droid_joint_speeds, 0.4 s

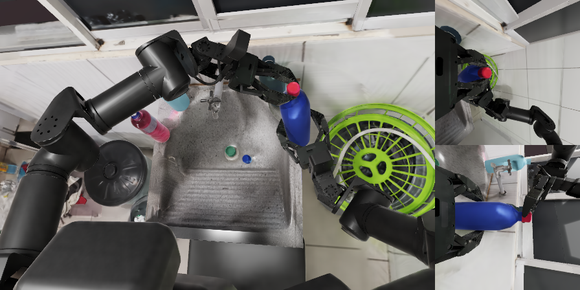R joints -42 -59 105 -90 -49 -51 -36, 475 -222 118, 94 34 -9, 34 -94 3, 76. L joints -77 11 -86 -63 53 13 -48, 484 -218 240, -16 -87 -47, -98 18 1, 32. Camera 150 -200 948, 26 23 -94, 6 -97 -22

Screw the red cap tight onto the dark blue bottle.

[0.00, 0.00, 0.00, 0.01, 0.00, -0.01, 0.00, 0.35, -0.02, -0.15, -0.02, 0.32, -0.06, -0.18, -0.28, 0.47]
